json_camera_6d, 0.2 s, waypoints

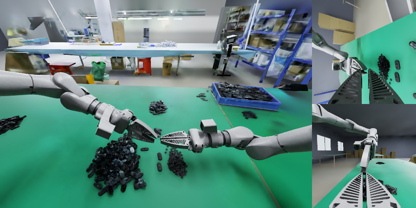R 33 153 531, -100 2 -3, -4 -54 84, 7. L -14 139 518, 87 48 12, -48 75 46, 18. Base. Camera 593, 0 -84 -54
{"right": {"position": [0.033, 0.153, 0.531], "rotation": [-0.003, -0.839, -0.543, -0.040, -0.543, 0.839], "gripper": 0.007}, "left": {"position": [-0.014, 0.139, 0.518], "rotation": [-0.129, 0.458, -0.879, -0.479, 0.748, 0.460], "gripper": 0.018}, "base": [0.000, 0.000, 0.000]}

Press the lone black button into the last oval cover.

{"right": {"position": [0.033, 0.152, 0.531], "rotation": [-0.007, -0.839, -0.545, -0.038, -0.544, 0.838], "gripper": 0.004}, "left": {"position": [-0.009, 0.138, 0.515], "rotation": [-0.139, 0.461, -0.876, -0.433, 0.767, 0.473], "gripper": 0.019}, "base": [0.000, 0.000, 0.000]}
